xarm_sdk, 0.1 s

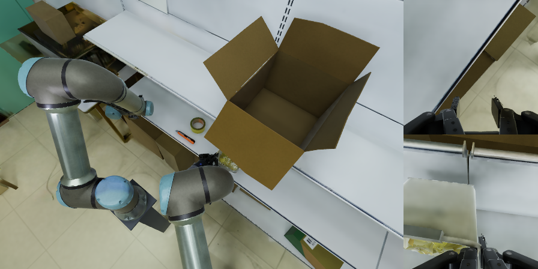R 462 161 127, 92 -5 -38, 0 99 -14, 5. L 385 717 123, 12 5 -99, -78 -62 -13, 47. Camera 51 -58 1172, 39 30 -87, 61 -79 0
right.set_servo_cartesian([461.6, 161.2, 126.6, -159.8, 66.0, -161.3])
right.set_gripper_position(51)
left.set_servo_cartesian([385.3, 717.4, 122.9, -172.7, -2.2, -51.9])
left.set_gripper_position(453)

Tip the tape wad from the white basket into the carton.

right.set_servo_cartesian([453.7, 162.5, 133.8, -157.3, 69.5, -159.0])
right.set_gripper_position(0)
left.set_servo_cartesian([385.1, 717.2, 122.7, -172.7, -2.2, -51.9])
left.set_gripper_position(448)
